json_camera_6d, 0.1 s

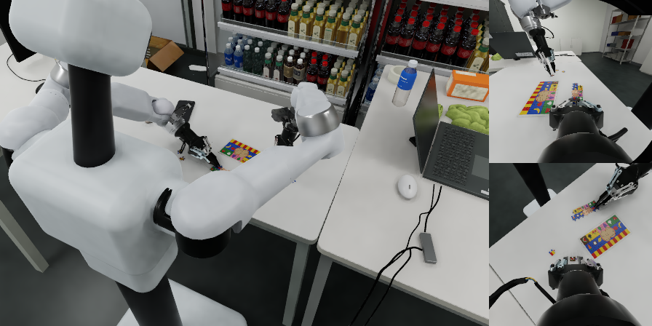R 116 10 1332, -24 75 62, -37 -66 66, 30. L -99 7 1354, 70 71 0, -59 58 -56, 8. Camera 978, 0 -70 -71
{"right": {"position": [0.116, 0.010, 1.332], "rotation": [-0.898, 0.072, -0.434, -0.370, -0.657, 0.657], "gripper": 0.030}, "left": {"position": [-0.099, 0.007, 1.354], "rotation": [0.399, -0.399, -0.825, -0.586, 0.581, -0.564], "gripper": 0.008}}

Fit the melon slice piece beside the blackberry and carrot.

{"right": {"position": [0.121, 0.007, 1.335], "rotation": [-0.898, 0.069, -0.434, -0.367, -0.663, 0.653], "gripper": 0.030}, "left": {"position": [-0.099, 0.007, 1.354], "rotation": [0.399, -0.402, -0.824, -0.584, 0.581, -0.566], "gripper": 0.008}}
